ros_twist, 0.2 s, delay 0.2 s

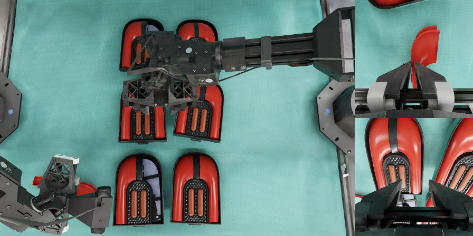R -8 23 90, -16 6 -99, 3 -100 -7, 46. L -177 215 59, 25 -5 -97, -96 15 -25, 5. Camera -192 -10 791, 23 -1 -97, 1 -100 1

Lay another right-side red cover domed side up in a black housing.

right_twist: {linear: {x: 0.000, y: -0.098, z: 0.150}, angular: {x: 0.81, y: 0.00, z: -0.09}}
right_gripper: {position: 0.046}
left_twist: {linear: {x: 0.063, y: -0.057, z: 0.113}, angular: {x: -0.39, y: 0.66, z: 0.52}}
left_gripper: {position: 0.000}
